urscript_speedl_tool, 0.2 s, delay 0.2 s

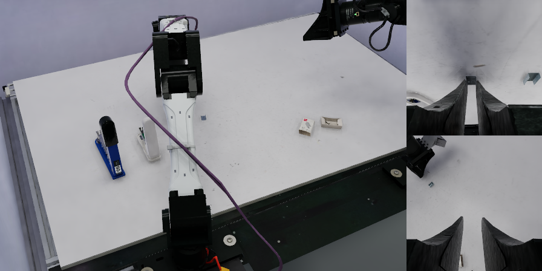R 275 543 989, -84 36 41, 51 27 82, 25. L -68 743 891, 0 100 -8, 99 1 14, 10. Camera 755, 0 67 74, 100 0 0

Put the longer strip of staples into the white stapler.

speedl(in_tool([0.000, 0.000, 0.000, 0.00, 0.00, 0.00]), a=5) # right
rq_move(184) # right
speedl(in_tool([-0.006, -0.010, 0.001, 0.08, -0.06, -0.03]), a=5) # left
rq_move(235) # left
